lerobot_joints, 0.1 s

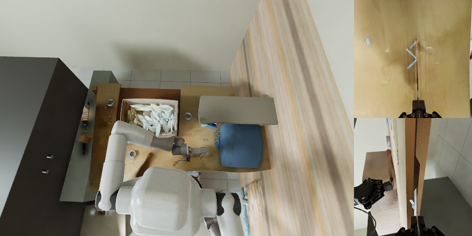R joints -67 15 -10 -94 88 -3 51, 107 -157 -7, 92 34 -19, -20 -1 -98, 2. L joints -84 3 115 -100 -98 50 15, 243 -110 27, -4 -25 -97, -100 -4 5, 1. Camera 63 -46 1204, 36 2 -93, 4 -100 -1
{"right_j1.pos": -66.6, "right_j2.pos": 15.4, "right_j3.pos": -10.1, "right_j4.pos": -94.5, "right_j5.pos": 88.2, "right_j6.pos": -3.2, "right_j7.pos": 51.2, "right_grip.pos": 2, "left_j1.pos": -83.6, "left_j2.pos": 3.0, "left_j3.pos": 115.3, "left_j4.pos": -99.9, "left_j5.pos": -97.5, "left_j6.pos": 50.0, "left_j7.pos": 15.3, "left_grip.pos": 1}

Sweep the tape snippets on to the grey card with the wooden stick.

{"right_j1.pos": -66.6, "right_j2.pos": 15.4, "right_j3.pos": -10.1, "right_j4.pos": -94.5, "right_j5.pos": 88.2, "right_j6.pos": -3.2, "right_j7.pos": 51.2, "right_grip.pos": 0, "left_j1.pos": -83.9, "left_j2.pos": 2.6, "left_j3.pos": 115.3, "left_j4.pos": -98.7, "left_j5.pos": -96.7, "left_j6.pos": 50.0, "left_j7.pos": 13.8, "left_grip.pos": 0}
